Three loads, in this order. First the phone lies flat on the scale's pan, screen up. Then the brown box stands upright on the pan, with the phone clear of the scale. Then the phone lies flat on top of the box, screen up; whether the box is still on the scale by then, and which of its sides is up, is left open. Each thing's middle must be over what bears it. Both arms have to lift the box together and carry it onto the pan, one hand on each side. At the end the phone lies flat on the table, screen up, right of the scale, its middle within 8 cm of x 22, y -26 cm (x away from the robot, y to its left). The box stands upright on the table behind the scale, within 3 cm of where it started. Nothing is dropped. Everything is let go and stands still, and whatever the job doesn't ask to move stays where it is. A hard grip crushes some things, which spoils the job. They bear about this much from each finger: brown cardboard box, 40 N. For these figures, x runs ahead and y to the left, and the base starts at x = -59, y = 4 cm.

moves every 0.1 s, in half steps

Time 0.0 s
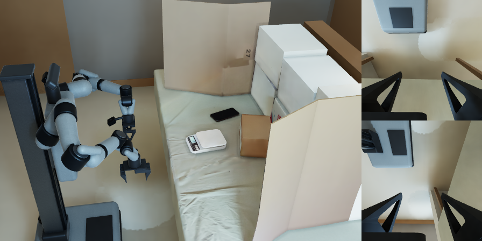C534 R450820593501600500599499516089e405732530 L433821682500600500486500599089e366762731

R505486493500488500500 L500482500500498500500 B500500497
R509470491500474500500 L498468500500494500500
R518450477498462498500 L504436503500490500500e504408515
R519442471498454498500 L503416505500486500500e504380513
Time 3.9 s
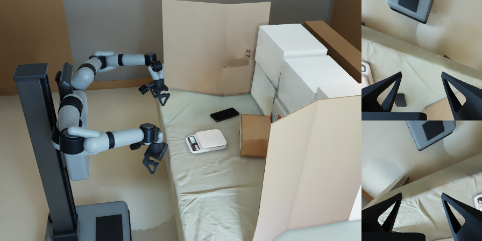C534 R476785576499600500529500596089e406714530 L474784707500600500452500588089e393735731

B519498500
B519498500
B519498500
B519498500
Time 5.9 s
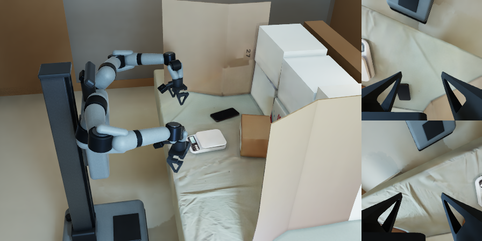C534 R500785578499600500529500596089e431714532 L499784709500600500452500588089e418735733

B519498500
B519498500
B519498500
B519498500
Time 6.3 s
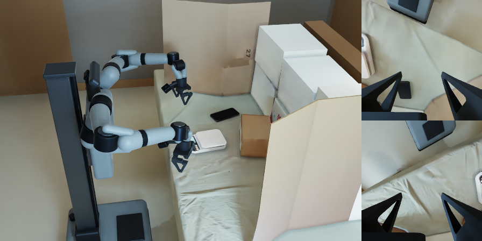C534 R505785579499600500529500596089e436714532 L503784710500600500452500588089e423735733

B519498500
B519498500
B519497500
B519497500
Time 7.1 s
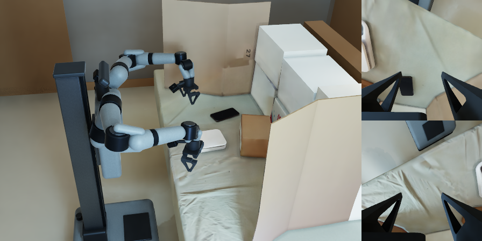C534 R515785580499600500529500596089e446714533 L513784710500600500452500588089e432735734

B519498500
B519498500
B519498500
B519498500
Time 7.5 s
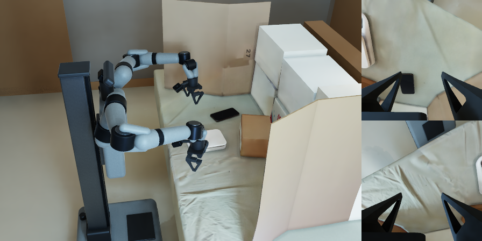C534 R520785580499600500529500596089e451714534 L518784711500600500452500588089e437735735

B519497500
B520497500
B519497500
B519498500
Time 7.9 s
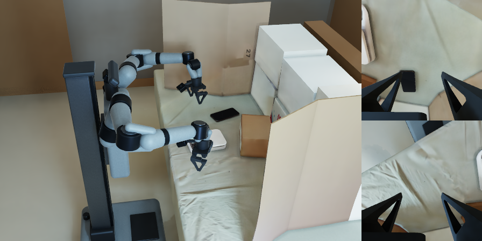C534 R525785580499600500529500596089e455714534 L523784711500600500452500588089e442735735

B519498500
B519498500
B519498500
B519498500
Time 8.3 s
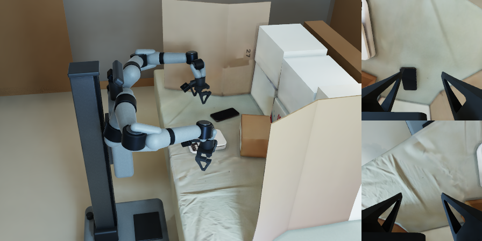C534 R530785581499600500529500596089e460714535 L528784712500600500452500588089e447735736

B519498500
B519498500
B519498500
B519497500
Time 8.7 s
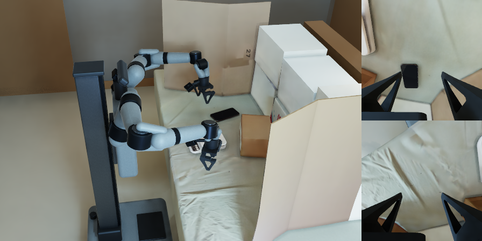C534 R534785581499600500529500596089e465714535 L533784712500600500452500588089e452735736

B519497500
B519497500
B520498500
B520498500
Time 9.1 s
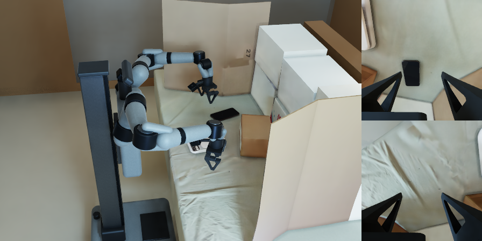C534 R539785582499600500529500596089e470714535 L538784713500600500452500588089e457735736

B520498500
B519498500
B519498500
B519498500
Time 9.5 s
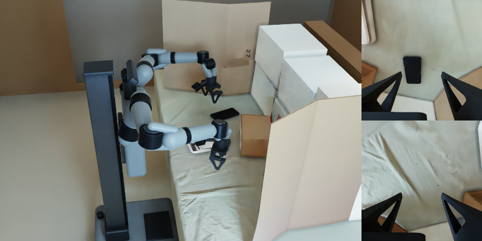C534 R544785582499600500529500596089e475714536 L543784713500600500452500588089e462735737

B519498500
B519498500
B519497500
B519497500
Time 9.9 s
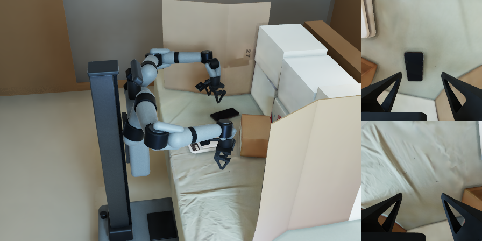C534 R549785583499600500529500596089e480714536 L548784714500600500452500588089e467735737

B519497500
B519498500
B519498500
B519498500
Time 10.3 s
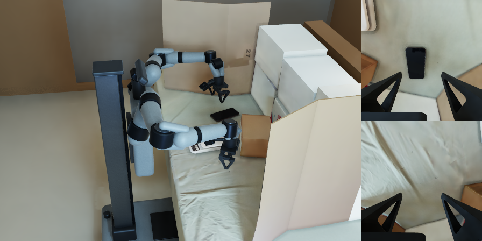C534 R554785583499600500529500596089e484714537 L552784714500600500452500588089e471735738

B519498500
B519498500
B519498500
B514498500
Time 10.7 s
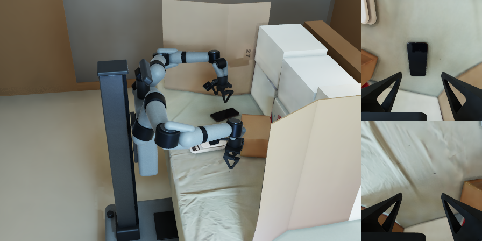C534 R559785584499600500529500596089e490714537 L558784715500600500452500588089e476735738

B509498500
hold
hold
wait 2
L504514499
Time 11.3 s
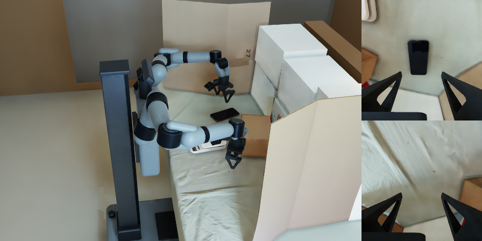C534 R561785584499600500529500596089e491714537 L559784715500600500453500588089e478736738

L508530499
L515550496
L517566497498502500500e517514493
L515564496e516506490
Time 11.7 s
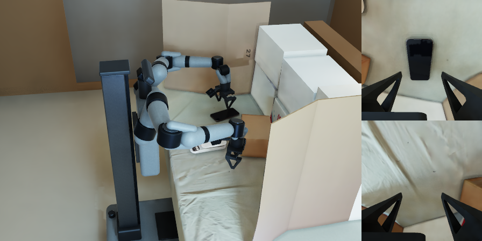C534 R561785584499600500529500596089e491714537 L561793714500600500453500588089e481739738

L514548498
L521526497
L514530498
L506522499e507494495
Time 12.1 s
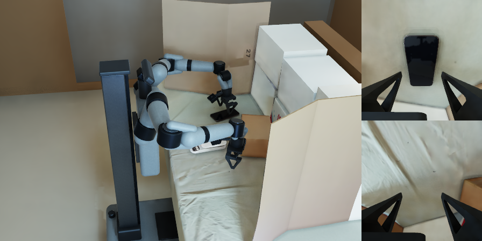C534 R561785584499600500529500596089e491714537 L564802713500600500454500589089e483742736

L502508500e503484496
L503492505
L509486506
L505494505
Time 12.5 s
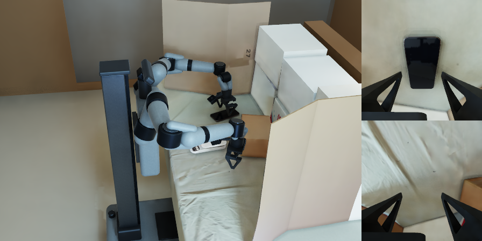C534 R561785584499600500529500596089e491714537 L564803713499600500454500589089e484741736

L501496504
L502496502
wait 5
L500516500
L502530500
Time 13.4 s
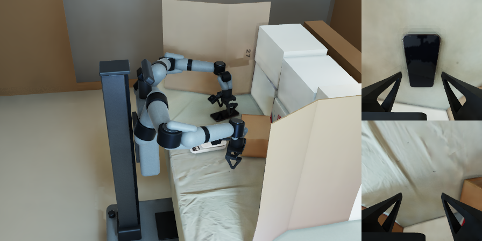C534 R561785584499600500529500596089e491714537 L564803714501600500454500589089e484741736

L502534500
L496536497
L498526498e503498496
L500518498e505492497
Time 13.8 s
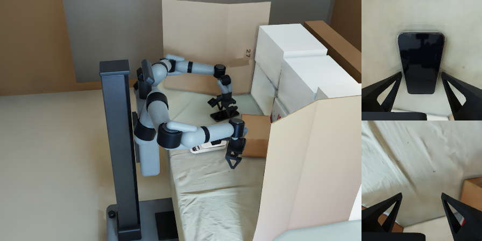C534 R561785584499600500529500596089e491714537 L564809714500600500453500589089e485743736

L500510498500500500465
L503502494498500498465
L500502498500500500478
L498504498500500500478
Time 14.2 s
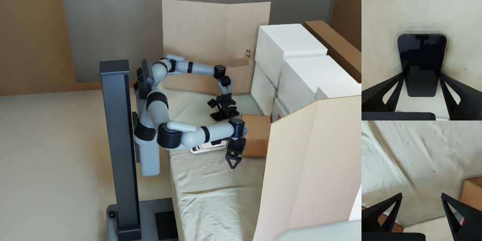C534 R561785584499600500529500596089e491714537 L564810714501600499454501589078e485742736

L498504498500500500478
L498484498
L499462496
L492430474500502500490
L487410455500506498490
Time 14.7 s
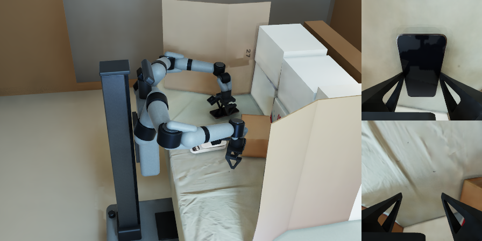C534 R561785584499600500529500596089e491714537 L563802711500600499454501589078e483738736

L474420421500512498490
L461444401502512500490e487446494
L450474383500514502490e493460491
L456482380498514498490
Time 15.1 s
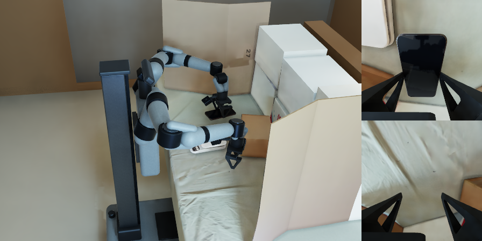C534 R561785584499600500529500596089e491714537 L555794694499600500462499592078e481730735

L458486380498514498490
L454494379498516500490
L452502381500516500490
L457504388502514498490e536496477
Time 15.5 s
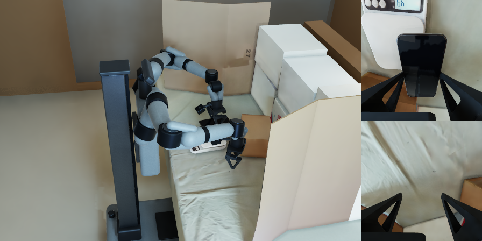C534 R561785584499600500529500596089e491714537 L545793667500600499471501596078e485730733

L464512407500512500490e536492475
L475514425498510498490
L489518452
L488524464
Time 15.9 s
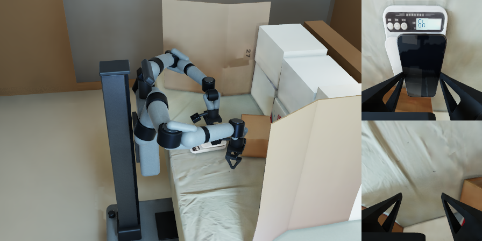C534 R561785584499600500529500596089e491714537 L541797655501600500475500597078e491730729

L490526476e514492486
L493522483e510484487
L503512494
L509506497
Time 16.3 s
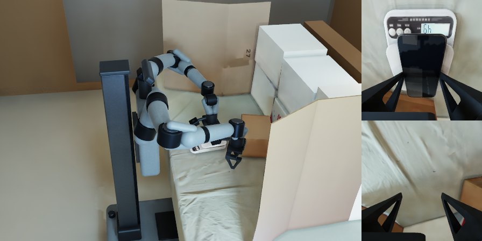C534 R561785584499600500529500596089e491714537 L539801652500600499476501597078e493730727

L500506498
L498504498
hold
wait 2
L500502500500498500514
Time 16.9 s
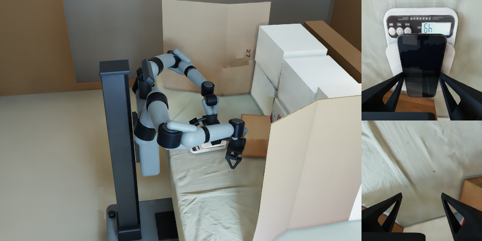C534 R561785584499600500529500596089e491714537 L540802652500600499476501597078e493730727

L500502500500498500514
L498502500500500500512
hold
hold
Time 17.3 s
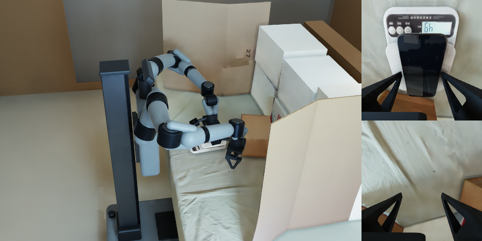C534 R561785584499600500529500596089e491714537 L540802652501600499476501597089e493730727

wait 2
L502482502
L501464504
L513440522498496500500
L522424538496494499500
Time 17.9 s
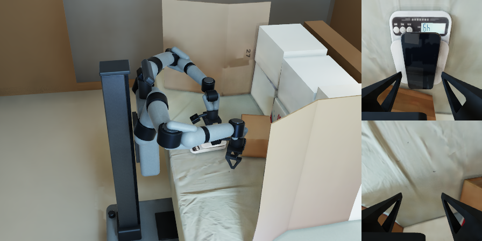C534 R561785584499600500529500596089e492714537 L541794653500600497475503597089e490727728

R495500517498496500500 L541442573484478501500e446460520
R488502535498492500500 L554466597469464503500e435476528
R478502565500482500500 L563484613465456503500
R473504581498476500500 L558494610463458504500
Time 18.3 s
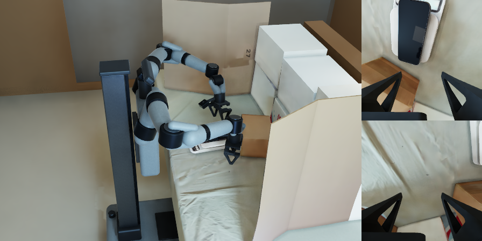C534 R559784590500600501524499597089e493714538 L551787669503598480457519588089e480722732

R466508600498472500500 L555502606463458506500
R461510609498468500500 L557498606463458506500
R460508615498466500500 L569502592463458504500
R460508615496468499500 L581506579463458504500
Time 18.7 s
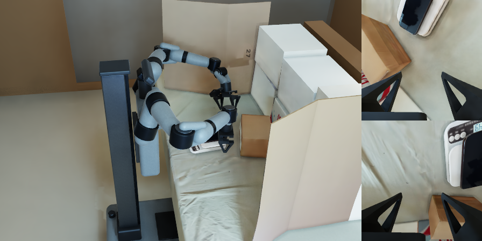C534 R551785615500600501501499600089e504718543 L566786693511589455430539560089e479727735

R460508615496468499500 L595518525461462504500
R460508617498466500500 L606528480459462502500
R462514612498472500500e568510569 L599530447461466502500e559578485
R463522604498480500500e559504576 L592528444463468502500e551574482
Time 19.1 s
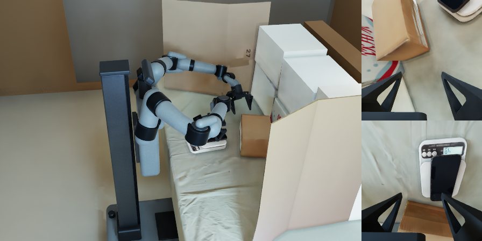C534 R543788638499600499480501598089e518723554 L587791691525575439418550528089e488739733

R481524582500490498500 L572522453469474503500
R486528565 L557520462475478504500
R490534541 L545508473486486500500
R493534529e515498531 L538502480492494499500
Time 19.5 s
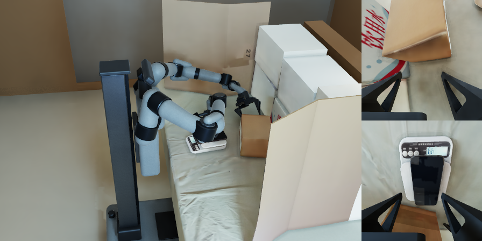C534 R540793650500600500477500597089e525725562 L597795684532566432415551510089e495747730

R498520516e505490521 L522498489
R503504505 L509500497
R506498503 L500502502
R504500503 L499502506
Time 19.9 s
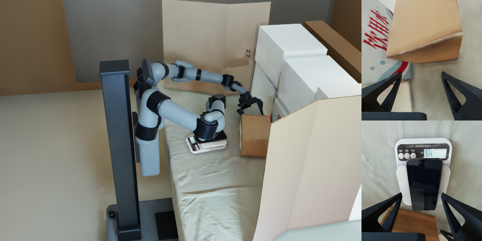C534 R539796650499600499477501597089e526724564 L600795683533565432415552509089e496748728

R504500503
R504500503
hold
hold
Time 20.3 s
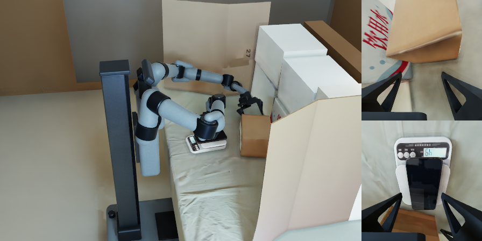C534 R540795650499600499477501597089e526725565 L599795683533565432415552509089e496748728

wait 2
R501512504
R502526511500496500500
R501528508
R494528501
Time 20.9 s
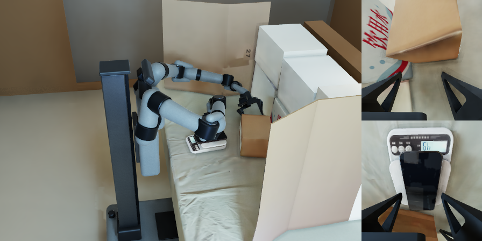C534 R541798652501600500476500597089e527726566 L599795683533565432415552509089e496748728

R492522499e501498508
R494518499e501494508
R498508498498498500465
R500502500498498500465
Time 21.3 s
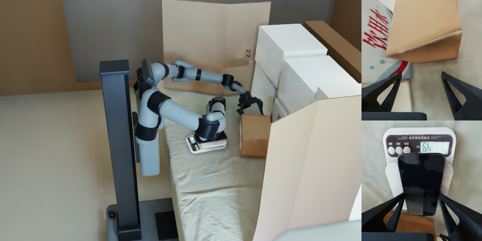C534 R541801653500600500476500597077e527726567 L599795683533565432415552509089e496748728

R498504498498500500478
R497504495498500500478
R497504495498500502478
R497486491
R496468487
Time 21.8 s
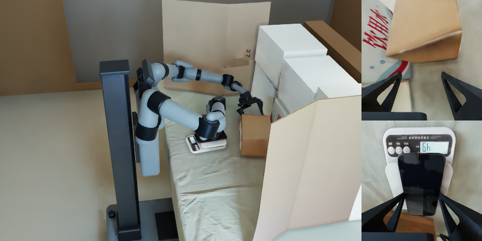C534 R540800652500600499476501597077e526725566 L599795683533565432415552509089e496748728

R502452460500504500490
R507444432500510498490
R514458401500528498490
R514478385500540500490
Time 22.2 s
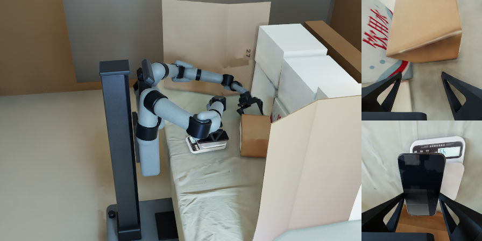C534 R542792638501600499487501599077e516718556 L599795684533565432415552509089e496748728

R515492377502546502490
R514496375502546502490
R521494378502546500490
R529492381502546498490
